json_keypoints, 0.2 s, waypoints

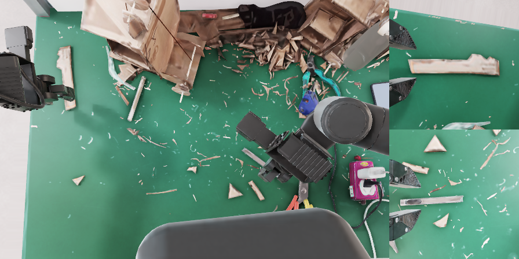R 228 -162 57, 0 1 -100, 75 -66 -1, 36. L 407 380 66, 17 3 -98, 17 -99 0, 47. Camera 155 32 870, 20 0 -98, -1 -100 0
{"right": {"points": [227.7, -163.4, 177.0, 206.8, -143.8, 57.1, 248.8, -180.5, 56.8]}, "left": {"points": [386.0, 376.7, 184.0, 412.2, 347.0, 65.9, 401.0, 412.9, 65.8]}}

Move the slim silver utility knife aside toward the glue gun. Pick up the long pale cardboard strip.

{"right": {"points": [232.4, -160.1, 178.1, 211.5, -141.4, 58.2, 253.8, -176.6, 57.9]}, "left": {"points": [391.7, 376.3, 181.2, 416.0, 346.5, 62.9, 404.5, 411.4, 62.5]}}
